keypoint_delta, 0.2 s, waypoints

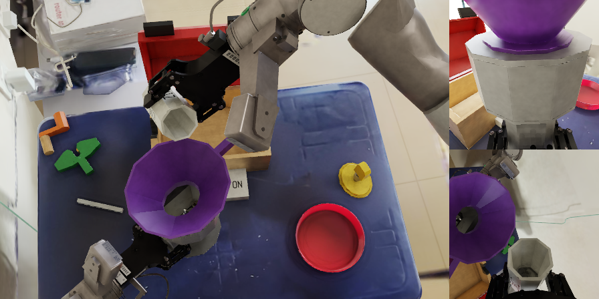R -74 611 295, -69 69 -22, -73 -66 20, 46. L -78 859 196, 72 16 67, 68 -1 -73, 54. Camera 988, 0 93 36, 100 0 0

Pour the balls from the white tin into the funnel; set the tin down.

R473504499501499507521520487 L500500500489500512511500489
